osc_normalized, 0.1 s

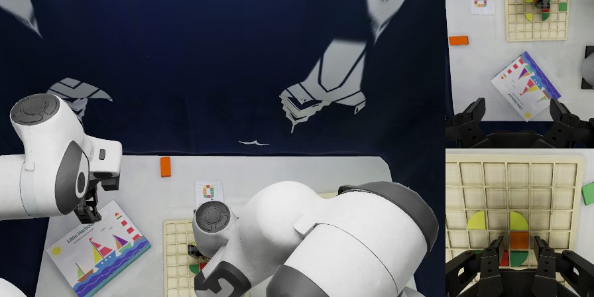R 248 -13 28, 0 0 -100, 2 -100 0, 40. L 321 231 298, -3 -1 -100, -100 1 3, 85. Camera -9 -18 1103, 48 -3 -88, -6 -100 0

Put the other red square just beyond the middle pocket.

[-0.002, 0.000, 0.026, 0.000, 0.000, 0.000, 0.06, 0.000, 0.000, 0.000, 0.000, 0.000, 0.000, -1.00]
